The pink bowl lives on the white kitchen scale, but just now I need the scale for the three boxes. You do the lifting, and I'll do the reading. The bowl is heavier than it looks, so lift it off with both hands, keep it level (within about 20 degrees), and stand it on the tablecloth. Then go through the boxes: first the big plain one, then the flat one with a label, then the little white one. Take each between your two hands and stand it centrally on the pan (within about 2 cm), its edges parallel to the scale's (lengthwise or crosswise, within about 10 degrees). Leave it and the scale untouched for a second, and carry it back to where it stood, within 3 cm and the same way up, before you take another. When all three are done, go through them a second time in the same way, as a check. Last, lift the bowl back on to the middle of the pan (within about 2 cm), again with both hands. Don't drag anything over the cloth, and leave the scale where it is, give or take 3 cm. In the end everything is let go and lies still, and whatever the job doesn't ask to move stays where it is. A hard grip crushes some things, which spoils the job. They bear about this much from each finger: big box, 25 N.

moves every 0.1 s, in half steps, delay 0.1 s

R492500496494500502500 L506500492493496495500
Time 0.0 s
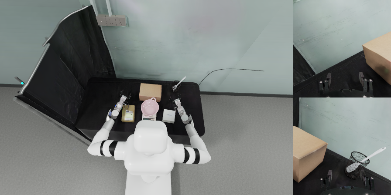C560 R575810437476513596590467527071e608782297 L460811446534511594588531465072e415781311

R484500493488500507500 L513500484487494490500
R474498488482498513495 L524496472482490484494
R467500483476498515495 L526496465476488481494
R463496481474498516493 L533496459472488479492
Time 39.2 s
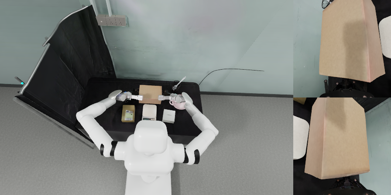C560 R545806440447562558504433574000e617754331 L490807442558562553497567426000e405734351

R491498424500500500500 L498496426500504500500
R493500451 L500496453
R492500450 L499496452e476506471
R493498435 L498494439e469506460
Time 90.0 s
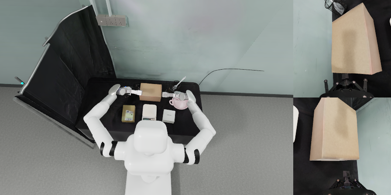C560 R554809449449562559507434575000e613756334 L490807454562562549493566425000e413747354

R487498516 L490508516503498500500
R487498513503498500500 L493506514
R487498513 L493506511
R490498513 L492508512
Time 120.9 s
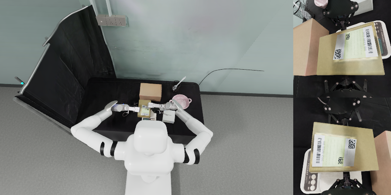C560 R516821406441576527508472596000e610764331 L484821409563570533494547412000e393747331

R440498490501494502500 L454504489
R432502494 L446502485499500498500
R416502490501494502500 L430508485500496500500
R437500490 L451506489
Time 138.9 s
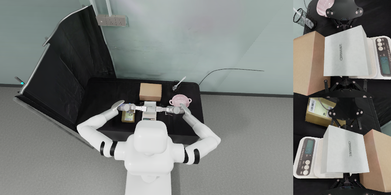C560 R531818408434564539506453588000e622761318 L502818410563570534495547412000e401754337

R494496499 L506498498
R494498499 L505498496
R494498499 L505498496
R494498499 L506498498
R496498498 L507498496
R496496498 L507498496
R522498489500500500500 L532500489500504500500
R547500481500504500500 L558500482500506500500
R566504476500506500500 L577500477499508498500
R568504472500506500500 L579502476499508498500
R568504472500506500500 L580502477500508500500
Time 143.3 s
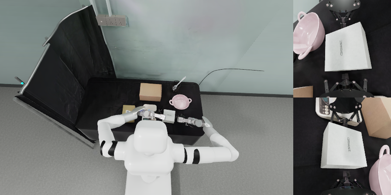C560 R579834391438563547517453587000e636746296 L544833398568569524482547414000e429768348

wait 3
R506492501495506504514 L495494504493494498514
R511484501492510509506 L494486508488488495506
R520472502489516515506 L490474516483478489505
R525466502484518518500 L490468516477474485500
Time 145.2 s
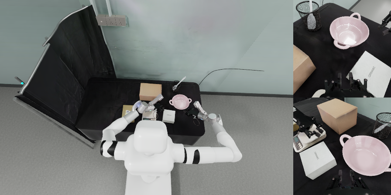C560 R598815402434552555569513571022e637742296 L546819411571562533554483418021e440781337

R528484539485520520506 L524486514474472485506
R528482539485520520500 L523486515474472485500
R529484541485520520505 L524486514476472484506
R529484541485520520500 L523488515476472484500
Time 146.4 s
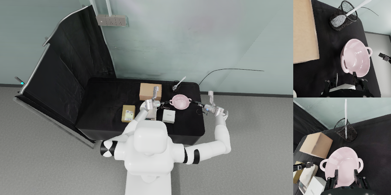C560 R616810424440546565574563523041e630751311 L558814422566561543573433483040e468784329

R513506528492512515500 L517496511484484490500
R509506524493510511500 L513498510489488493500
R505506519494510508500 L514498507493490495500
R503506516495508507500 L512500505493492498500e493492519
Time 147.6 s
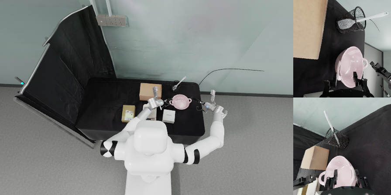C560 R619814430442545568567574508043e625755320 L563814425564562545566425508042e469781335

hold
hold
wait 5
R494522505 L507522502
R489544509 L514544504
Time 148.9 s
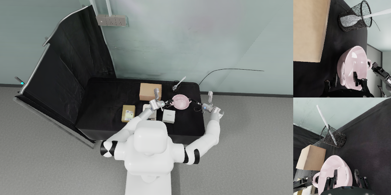C560 R616823432442544569566574508042e619758325 L567823426565562545566425507040e469779339

R496508501500500500460 L503508503501500502460
R497502503499500498463 L504502499500500500463
R500500500500500500476 L503500497500500500477
R500498500500500500493 L502500499499500498490
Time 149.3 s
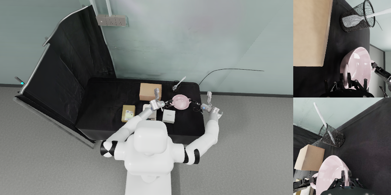C560 R616825432443545568567574507008e618759326 L567824426564562545567426507011e468778340

R500498500500500500493 L500500500499500498490
R498498501500500500493 L502500499500500500490
R498492501 L502494499
R500488500 L500490500
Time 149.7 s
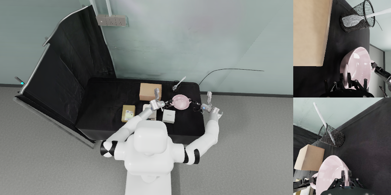C560 R616825432443545568567574507008e619759326 L567824426564562545567426507011e468778341

R500472500 L503472500e481490518
R500456503 L501458502e476488525
R500438503 L501436507
R500428503 L501428504
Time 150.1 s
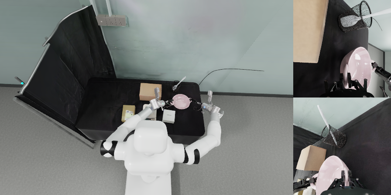C560 R616819432443546568567574506008e622757322 L567820426564563544567426508011e465777343

R500450503 L503450503
R500478503 L501478504e491494511
R498496501 L500494503e492494509
R498494501 L499492506
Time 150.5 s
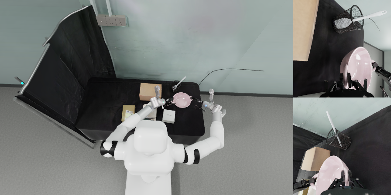C560 R616813432443546568567574507008e625755318 L567813426564563544567426508011e464776344

R498494501 L501492504
R498494501 L501494504
R498496501 L501494504
R498496501 L500496503
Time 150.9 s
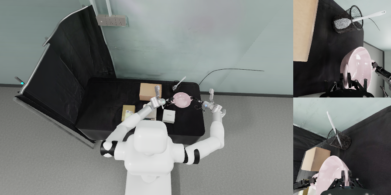C560 R616812432443546568567574507008e626755318 L567813426564563545567426507011e463776345

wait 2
R475490492 L476488494
R453480484 L454478486
R438478476 L441476479499502498490
R434478471 L437478477e428510492
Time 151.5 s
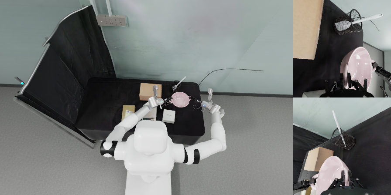C560 R610809431443545569567574507008e628755313 L561809425564562545567426507011e458777344

R434480471500500500493 L435478479e428506492
R433484470 L435484476
R432488468 L433488473500502500490
R431492467 L433490473
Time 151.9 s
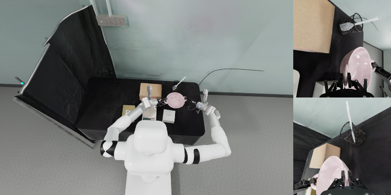C560 R596804426444545570567574506008e631754303 L546804420565562544567426506011e443779341

R431496467499500498493 L433494473
R431500467 L432498471500502500490
R431502467 L432500471
R430504470500500500493 L431502474
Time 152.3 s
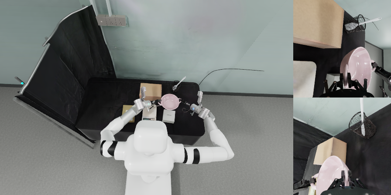C560 R584803421444545570567574506008e633753298 L534803415565562544567426505011e433779336

R429504474 L430504478497502500490
R427506475 L429504481
R425508479498500501493 L428508485
R423512483 L426512486500502500490
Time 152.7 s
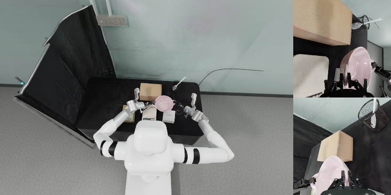C560 R568803416445545571567574505008e632755296 L519803411566562543567426505011e419777329

R425512485 L426512489
R425516485500500500493 L427516491
R426520486e471546503 L427522491
R426524486e468548506 L430524491498502501490
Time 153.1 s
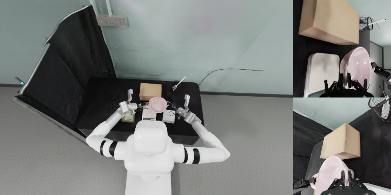C560 R554806414446545571567574505008e629761297 L505806409567562542566425504011e410774323

R454514492 L456516495
R462516492 L465520495
R461522494500502500493 L464524494
R460524492 L461528494
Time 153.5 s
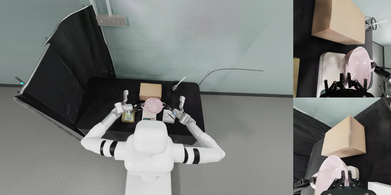C560 R546809413446545571567574504008e624766298 L496809409567562542567426503011e404771318

R466520494 L469524494e492498481
R472516495 L475520495
R478514495 L481516495
R483510496 L485512497
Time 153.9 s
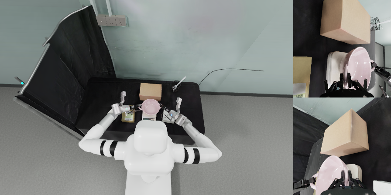C560 R542812412446545572567574504008e622770299 L492812408567562542567426503011e402770316

R489512496 L490514498
R493516498 L496518498
R495518497 L499520498
R496514495 L500516497
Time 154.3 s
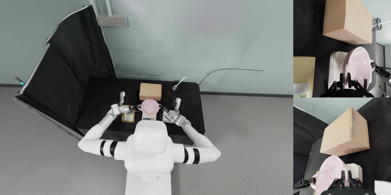C560 R540814412446544572567575504008e621771299 L491814408567562542567426503011e402770315

R496510495 L499512496
R496510498 L497512497
R496508498499498498539 L499510498497500500537
R497506497499498498539 L500508497497500500537
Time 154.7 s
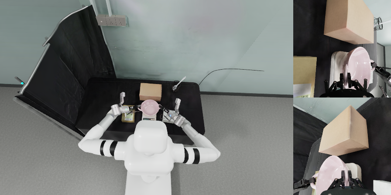C560 R540815412446545571567575504015e620771299 L490815408567562542567426503016e402770315

R500502500502500499531 L502506496500500500529
R503508500499502498511 L499508496498500501510
R504510499 L499510493
R503510497 L499508493
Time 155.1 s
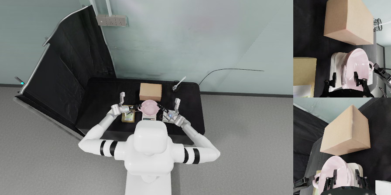C560 R539815412446544571566575504046e620771299 L491815409567562542567426503045e402770315

R503508497 L499506496
R502506499 L499506496
R503504500 L499506496
L499504498
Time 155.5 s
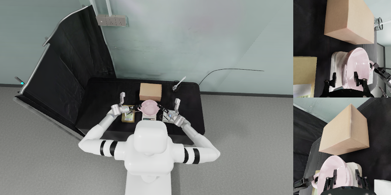C560 R539815412446545571567575504046e620771299 L491815408567562542567426504045e402770315

hold
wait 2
R510484494 L489484496
R521468488 L478466492
R530440486502498499511 L468438493502500499510
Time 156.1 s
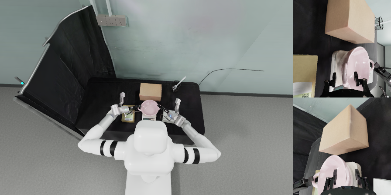C560 R541814411446545571567575503046e622770299 L489814407567562541567426504045e401769314

R533424483502498499511 L464420491503500500510
R528410487502500499522 L469408494501500502522
R521406488502500499516 L478404495501500502517
R510440494503498500510 L488438502504500502511
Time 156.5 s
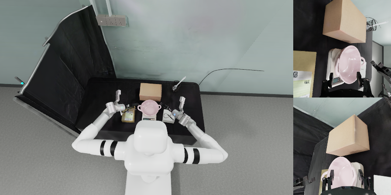C560 R547799408446545571567574503065e628762296 L483799405567563540566425505064e395762313

R504476499 L494476505
R499498498 L498496501
L500496500
L500496500
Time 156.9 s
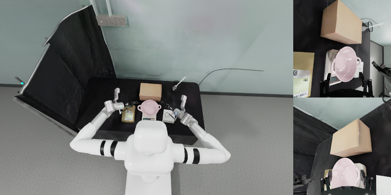C560 R548794407446545571567574504071e630759295 L482794405566562541567426504071e393759313

L501496502
hold
hold
hold
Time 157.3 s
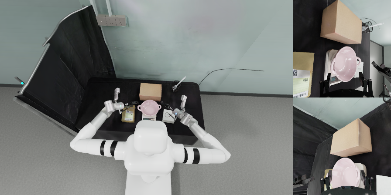C560 R547794407446545571567574504071e630759295 L482794405566562541567426504071e393759313

hold
hold
hold
hold
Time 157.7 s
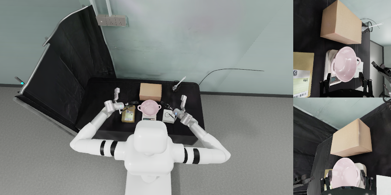C560 R547794407446544571567574504071e630759295 L482794405566562541567426504071e393759313

hold
hold
hold
hold
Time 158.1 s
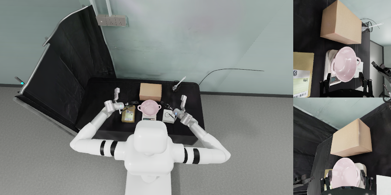C560 R547794407446544571567574504071e630759295 L482794405566562541567426504071e393759313

done
